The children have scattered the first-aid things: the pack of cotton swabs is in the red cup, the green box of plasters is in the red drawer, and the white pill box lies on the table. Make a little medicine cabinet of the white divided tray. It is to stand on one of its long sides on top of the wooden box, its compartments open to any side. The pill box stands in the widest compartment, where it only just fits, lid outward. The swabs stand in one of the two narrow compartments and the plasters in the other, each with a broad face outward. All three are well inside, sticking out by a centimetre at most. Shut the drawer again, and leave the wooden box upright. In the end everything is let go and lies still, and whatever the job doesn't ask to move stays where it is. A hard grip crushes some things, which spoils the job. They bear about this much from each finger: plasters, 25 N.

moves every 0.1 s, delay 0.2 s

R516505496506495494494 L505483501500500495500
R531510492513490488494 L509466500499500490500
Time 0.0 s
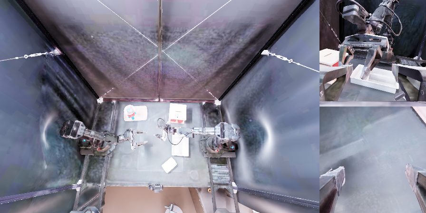C565 R495780325421560515532518593064 L481764310599501513487512598064

R547509488521481482488 L513440502498499483500
R555510486526474478491 L515422504498498479500
R557511486526469476488 L511412506497498477500
R555511486524467475491 L506410507498498476500
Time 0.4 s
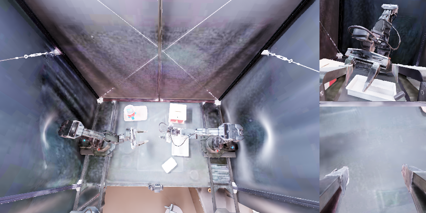C565 R510786322432572515510488599052 L484749309598487514488515598064

R553512487521466475488 L499409507498498476500
R552512486518464475492 L494409508498498477500
R552512486515462475491 L487409508498498477500
R552512486513462474494 L483410509498498477500
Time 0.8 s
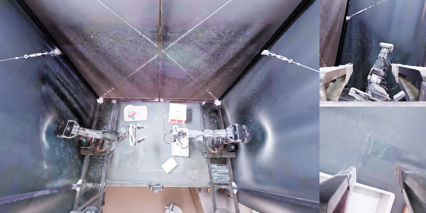C565 R529790317452587513458464583038 L485720311591462515492520598064

R553514486509461474500 L476412509498498477500
R554514485506459474500 L471413509498498477500
R554514486501463476500 L465416509498498478500
R553514486499467477500 L461419510498498478500
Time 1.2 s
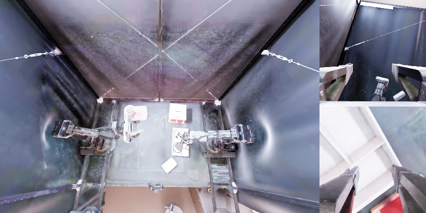C565 R547795313477597508413476542033 L478691313578440518496523597064

R545512488497476482500 L456421510498498479500
R536510490497482486500 L452424510499498479500
R521506493498491492500 L448428509499498479500
R511503496498497496500 L445431509499498479500
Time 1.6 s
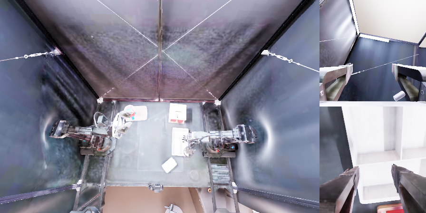C565 R563799309499600502400499507033 L461662316558421521501526597064

R504501497 L441435508499498480500
R503501498 L439440508499498480500
R503501499 L441448507499499482500
R503501499 L445454507499498484500
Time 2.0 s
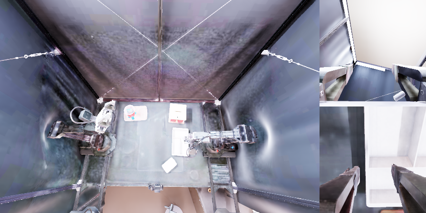C565 R564800309500600501400500505033 L443643318540411522505526596064

R502501500 L456465505499498488500
L466473503499499490500
L482484502500499495500
L493491501
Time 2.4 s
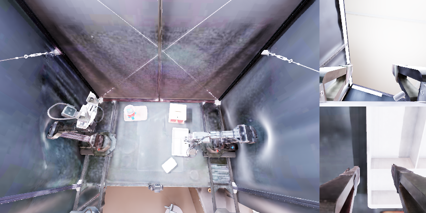C565 R565800308501600500400501505033 L425630320523406524508526596064

L499496500
L501497500
L501497500
L502498500
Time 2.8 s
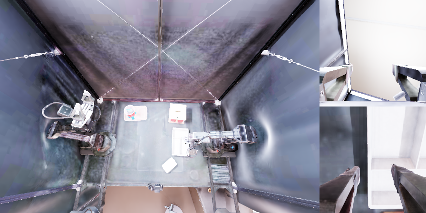C565 R565800308501600500400501505033 L423629320522405524509526596064

L503499500
L503500500
L503500500
L503500500
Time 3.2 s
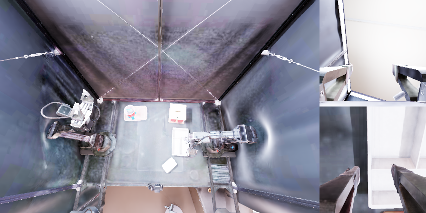C565 R565800308501600500400501506033 L423628320522405524508526596064

hold
hold
hold
hold
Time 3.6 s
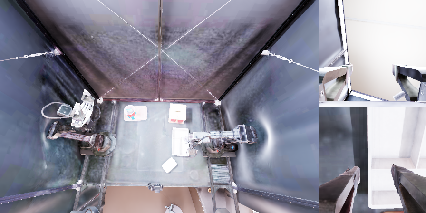C565 R565800308501600500400501506033 L424628320522405524508526596064

R501511501
R502522503500501500500
R502528504
R502528503
R501525502
R501522501
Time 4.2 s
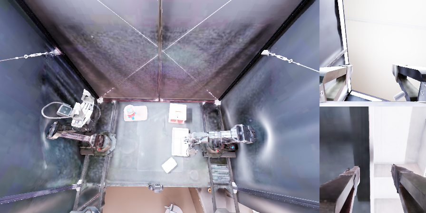C565 R566809309501600500400501507033 L424628320522405524508526596064

R501519501
R501518500
R500511500
R500505500
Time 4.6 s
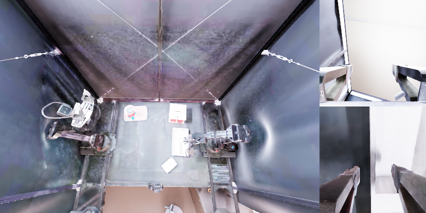C565 R566815309501600500400501507033 L424628320522405524508526596064

R501502500
hold
hold
hold
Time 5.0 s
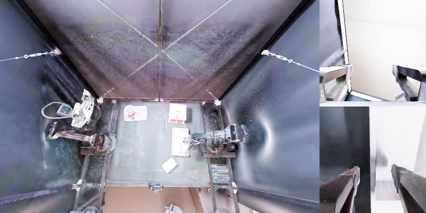C565 R566816309501600500400501507033 L424628320522405524508526596064

R500501500500501500467
R500501500501500500467
R500500500501500500481
hold
hold
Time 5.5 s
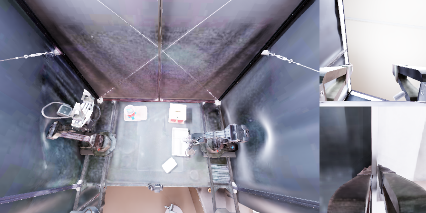C565 R566816310501600500400501507002 L424628320522405524508526596064

hold
hold
hold
hold
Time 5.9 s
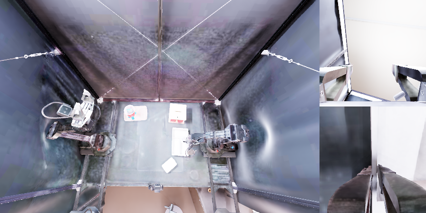C565 R566816310501600501400501507002 L424628320522405524508526596064

hold
R486500501
R471500503
R458500505
